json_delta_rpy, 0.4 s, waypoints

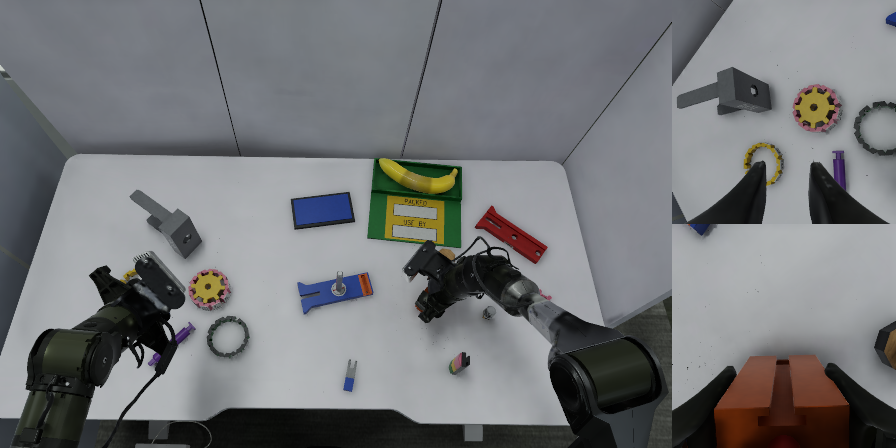R 337 -165 45, 16 22 -96, 81 -59 0, 46. L 244 287 263, 58 -2 -81, -62 -66 -43, 24. Camera 17 27 952, 46 0 -89, 3 -100 2

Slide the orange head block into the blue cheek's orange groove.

{"right": {"position": {"x": -1.1, "y": 1.8, "z": 18.3}, "rotation": {"roll": -0.5, "pitch": 0.5, "yaw": 0.2}, "grip": 0.00}, "left": {"position": {"x": 18.1, "y": -23.8, "z": -8.4}, "rotation": {"roll": -11.7, "pitch": 4.1, "yaw": 9.0}, "grip": 0.33}}
